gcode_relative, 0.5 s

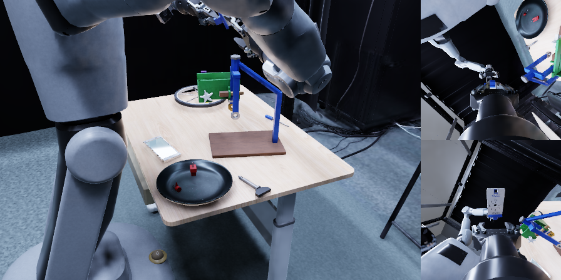R 382 -38 419, -11 99 8, 51 12 -85, 77. L 381 41 423, 15 -98 -11, 53 18 -83, 20. Camera -24 -905 628, 33 81 -49, 93 -38 -1

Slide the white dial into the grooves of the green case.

T1 G91 G1 X0.0 Y0.0 Z0.0 A0.0 B0.0 C0.0 S77.6
T2 G91 G1 X-7.1 Y-11.1 Z-3.9 A-1.6 B1.3 C-1.4 S8.0
